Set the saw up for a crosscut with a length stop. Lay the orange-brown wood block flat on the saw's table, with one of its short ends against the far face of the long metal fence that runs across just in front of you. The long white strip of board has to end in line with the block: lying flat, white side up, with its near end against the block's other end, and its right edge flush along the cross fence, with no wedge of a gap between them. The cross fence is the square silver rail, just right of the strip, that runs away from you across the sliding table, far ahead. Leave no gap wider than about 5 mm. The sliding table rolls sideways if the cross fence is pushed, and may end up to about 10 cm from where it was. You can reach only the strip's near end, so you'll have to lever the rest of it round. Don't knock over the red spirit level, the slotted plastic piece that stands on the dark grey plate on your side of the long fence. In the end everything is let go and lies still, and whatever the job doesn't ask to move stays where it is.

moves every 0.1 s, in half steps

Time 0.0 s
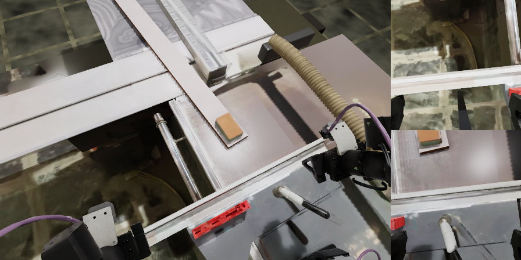C563 R589641303482589543593501536090 L461641253482589542592501538090

R483514520498498499500
R464530539494496498500
R450542555493496496500
R467532544
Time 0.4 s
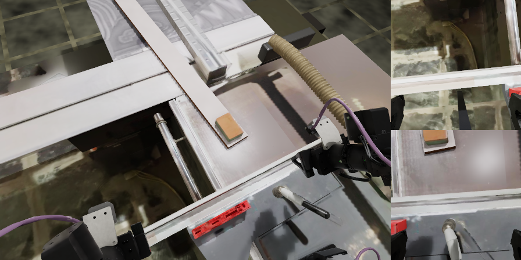C563 R582647308481590538591502541090 L461641253482589542592501538090

R468526546499502497500
R466524548499502497500
R454534559497498497500
R466524548
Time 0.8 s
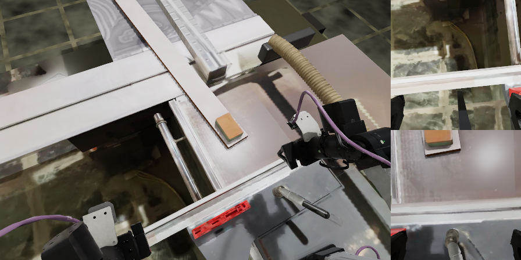C563 R577652314482592535591502542090 L461641253482589542592501538090

R467518550501500498500
R462514553503500497500
R450522564499498496500
R464520547
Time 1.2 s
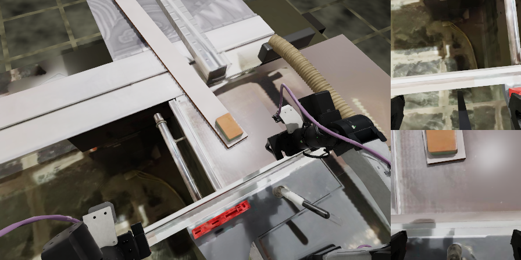C563 R570658323483593532590501544090 L461641253482589542592501538090

R466522546499500497500
R464520547499500497500
R451526560499498497500
R462522546
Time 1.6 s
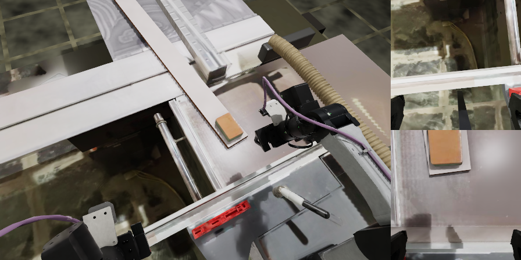C563 R563664330484594529589501546090 L461641253482589542592501538090

R465528543497500497500
R464524545495500496500
R452528558495498496500
R466528535493498496500
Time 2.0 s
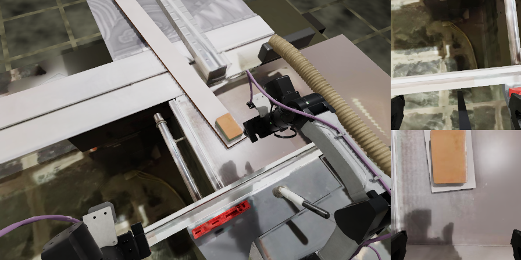C563 R556668339483594528588501548090 L461641253482589542592501538090

R470538528490498492500
R469536530490498492500
R458538545492498493500
R459558541490498492500
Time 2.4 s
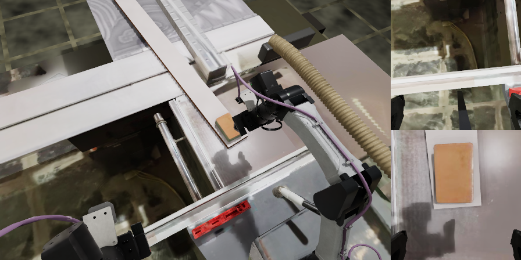C563 R549674347484595526587501550090 L461641253482589542592501538090

R469566532488500492500
R477560524490500492500
R487540513491502495500
R493532508495502496500
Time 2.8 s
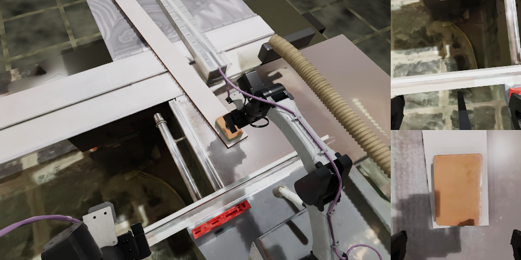C563 R545682352485596523586501550090 L461641253482589542592501538090

R494528506495502496500
R493532508
R491536510
R492534504
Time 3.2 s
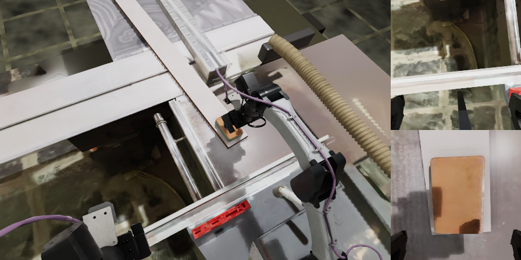C563 R544687354486597521587501550090 L461641253482589542592501538090

R494526506
R493520508
R492520510
R492522510
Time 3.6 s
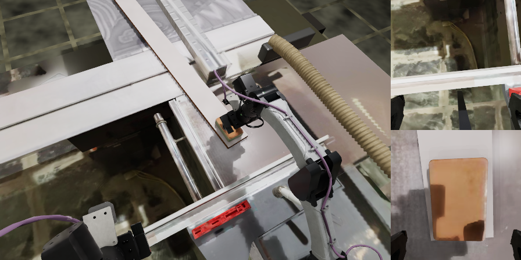C563 R543689355486597521586501550090 L461641253482589542592501538090

R494520506
R495514503
R497508501
R497508501
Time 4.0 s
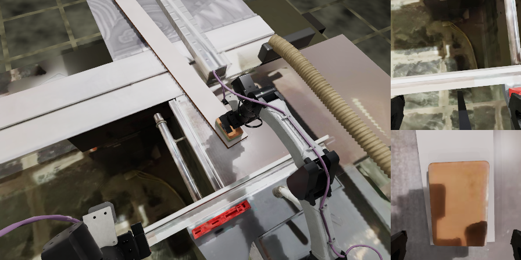C563 R543690355486597521586501550090 L461641253482589542592501538090

R498510499
R498510499
R498510499
R498510499
R498510499
R498510499
R501510498
R501510498
R499510497
R501510498
R501510498
R499510497
R501510498
R501510498
R499510497
R501510498
R501510498
R501510498
R499510497
R501510498
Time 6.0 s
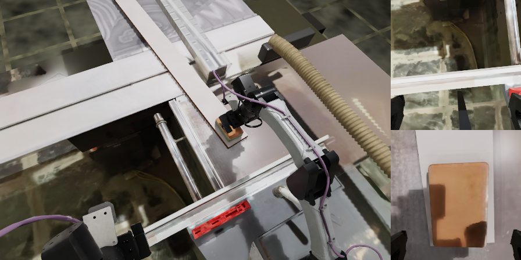C563 R542690356486597522587501550090 L461641253482589542592501538090

R501510498
R501508498
R499506497
R501506498
R495528509499498497500
R490550518
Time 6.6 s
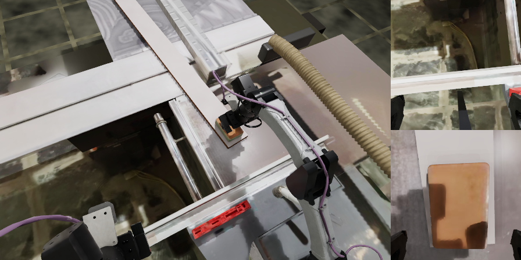C563 R542691356486597522587501550090 L461641253482589542592501538090

R489566522
R490572518
R491562516
R491556516
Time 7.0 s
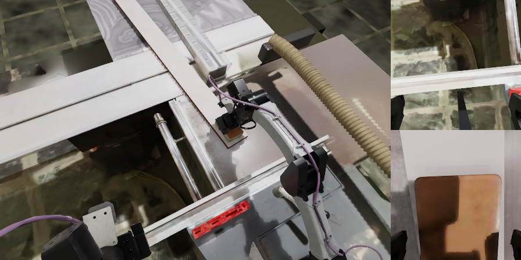C563 R541701359486597522587501550090 L461641253482589542592501538090

R495544509
R497536501
R501526496497498497460
R501518496497498497460
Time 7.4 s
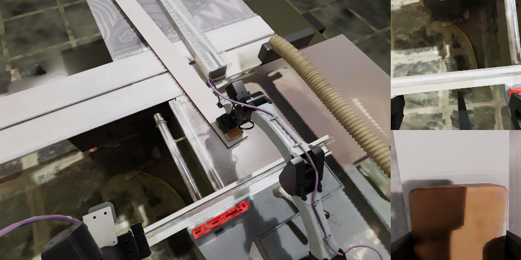C563 R540703361486596522587501550071 L461641253482589542592501538090

R502518494497498497460
R502518494497498497460
R502518494497498497460
R503490490
R504464487
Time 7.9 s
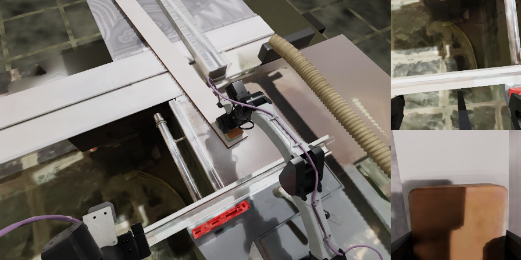C563 R540703361486597522587501550072 L461641253482589542592501538090

R519462462
R532462439
R543466419501502498490
R546468416
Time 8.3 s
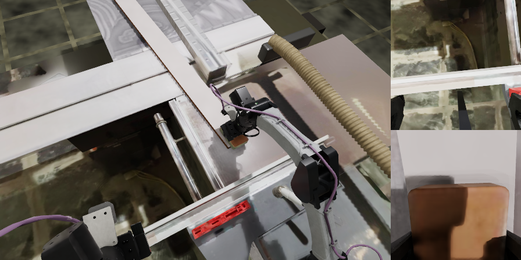C563 R545703350488598518587501550072 L461641253482589542592501538090

R534470442506502502490
R532472447510504503490
R531474449510504503490
R534476446508504502490
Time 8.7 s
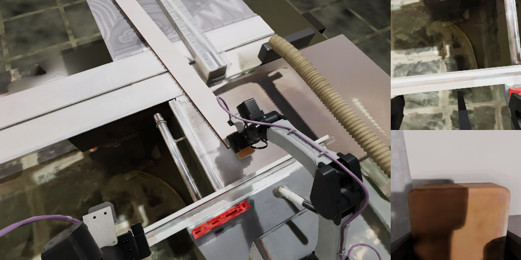C563 R551704339488597519587501549072 L461641253482589542592501538090

R524476466506504502490
R521476475506504502490
R518478476506504502490
R522478471504504501490
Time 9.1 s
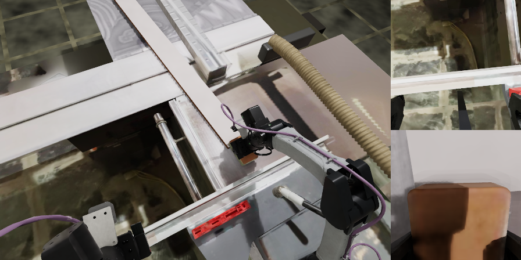C563 R553704335487597521587501549072 L461641253482589542592501538090

R522478471
R521478475
R518478476
R514474482
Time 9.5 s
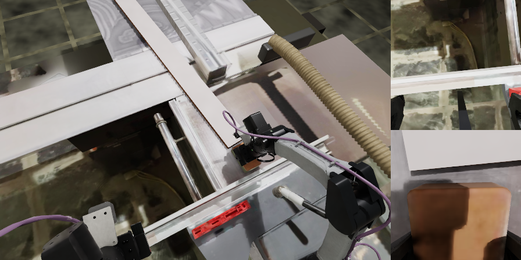C563 R556707329489598516587501549072 L461641253482589542592501538090

R509458492510504503490
R507450498513504504490
R505452504513504504490
R501452511513504506490
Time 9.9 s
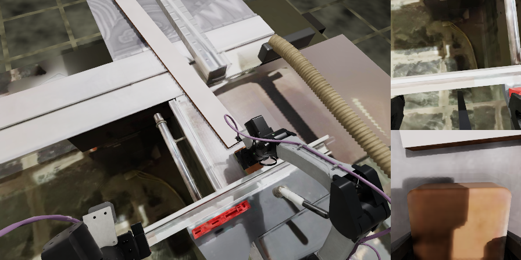C563 R558708326490598516588501548072 L461641253482589542592501538090

R497452516513504506490
R497452516513504506490
R497452516513502506490
R497452516513502506490
R497452516513502506490
R495452515513502506490
R495454515513502506490
R495452515513502506490
R497452516513502506490
R497452516513502506490
R497452516513502506490
R497452516513502506490
R495454515513502506490
R496458513513502506490
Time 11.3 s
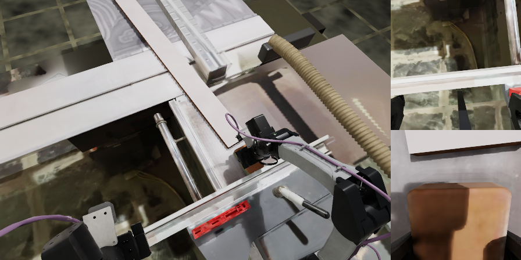C563 R557705327489598518588501548072 L461641253482589542592501538090

R498470512510502503490
R499484508
R500492506
R500492506
R500492506
R500490506
R501492504
R498492506
R499492504
R499492504
R503502499
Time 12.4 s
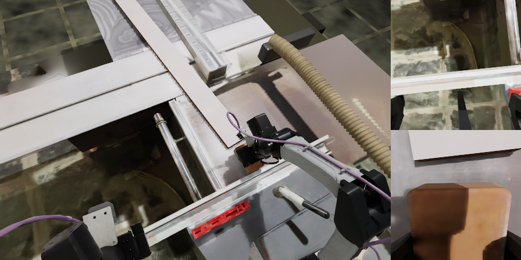C563 R557703327489597520588500547072 L461641253482589542592501538090

R505514491
R505512491
R504512493
R500508500505502504490
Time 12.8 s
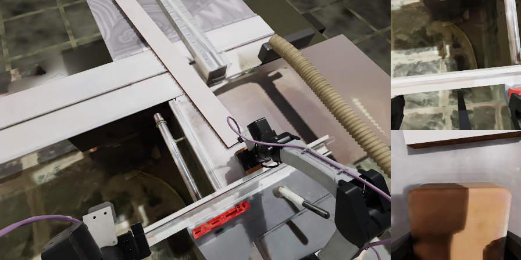C563 R558707325489597520588500547072 L461641253482589542592501538090

R501508498
R501508496
R502510494
R502516494
